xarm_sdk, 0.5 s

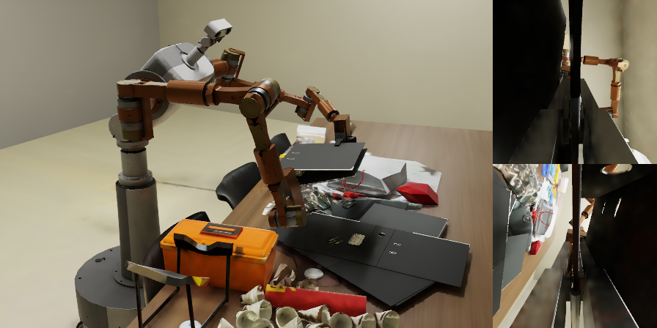R 720 -186 268, 4 100 0, -31 1 95, 2. L 808 37 335, -4 -100 0, -13 1 99, 2. Base. Camera 1023 -1719 902, -28 90 -34, 95 30 0
right.set_servo_cartesian([719.5, -186.5, 268.4, 90.2, 18.0, 178.0])
right.set_gripper_position(20)
left.set_servo_cartesian([808.3, 37.2, 334.9, 90.0, -7.5, -2.5])
left.set_gripper_position(20)
base.move(0.0, 0.0, 0.0)

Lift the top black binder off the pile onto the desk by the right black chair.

right.set_servo_cartesian([719.5, -186.7, 267.9, 90.2, 18.0, 178.0])
right.set_gripper_position(0)
left.set_servo_cartesian([809.5, 37.1, 332.1, 89.9, -6.5, -2.5])
left.set_gripper_position(0)
